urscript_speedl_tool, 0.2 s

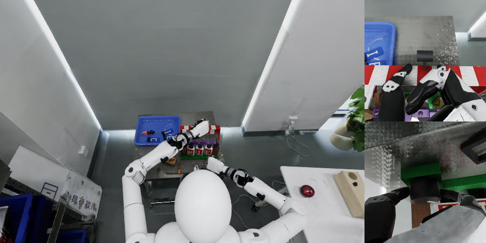R 192 1085 532, 4 74 67, -98 -9 15, 43, tips -5 102 214, -5 163 206, -15 117 145, -33 120 143, -51 125 142. L 107 907 700, 1 80 61, 100 -3 2, 44, tips 86 93 178, 88 166 183, 74 120 126, 90 121 117, 107 125 111. Camera 1117, 0 78 63, 100 0 0

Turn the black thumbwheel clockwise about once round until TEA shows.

speedl(in_tool([-0.007, 0.013, 0.010, 0.78, -0.09, 0.89]), a=5) # right
rq_move(187) # right
set_thumb([0.000, 0.000, 0.000]) # right
set_index([0.000, 0.000, 0.000]) # right
set_middle([0.000, 0.000, 0.000]) # right
set_ring([0.000, 0.000, 0.000]) # right
set_little([0.000, 0.000, 0.000]) # right
speedl(in_tool([0.000, 0.000, 0.000, 0.00, 0.00, 0.00]), a=5) # left
rq_move(131) # left
set_thumb([0.000, 0.000, 0.000]) # left
set_index([0.000, 0.000, 0.000]) # left
set_middle([0.000, 0.000, 0.000]) # left
set_ring([0.000, 0.000, 0.000]) # left
set_little([0.000, 0.000, 0.000]) # left
